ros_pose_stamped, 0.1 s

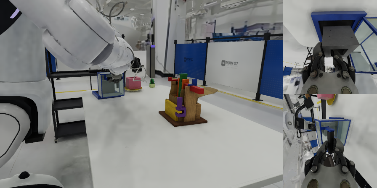R 344 145 124, 9 88 -47, 7 -47 -88, 19. L 325 339 81, -25 -10 -96, 15 -99 6, 18. Camera 161 -746 267, 33 91 -24, 94 -34 0
right_pose: {position: {x: 0.3436, y: 0.1453, z: 0.1241}, orientation: {x: -0.857, y: -0.006, z: -0.057, w: 0.513}}
right_gripper: {position: 0.0194}
left_pose: {position: {x: 0.3247, y: 0.3386, z: 0.0807}, orientation: {x: 0.988, y: 0.070, z: -0.128, w: 0.041}}
left_gripper: {position: 0.0179}

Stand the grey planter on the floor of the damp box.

right_pose: {position: {x: 0.3456, y: 0.1426, z: 0.1192}, orientation: {x: -0.860, y: -0.001, z: -0.058, w: 0.507}}
right_gripper: {position: 0.0000}
left_pose: {position: {x: 0.3266, y: 0.3365, z: 0.0740}, orientation: {x: 0.989, y: 0.063, z: -0.132, w: 0.038}}
left_gripper: {position: 0.0000}
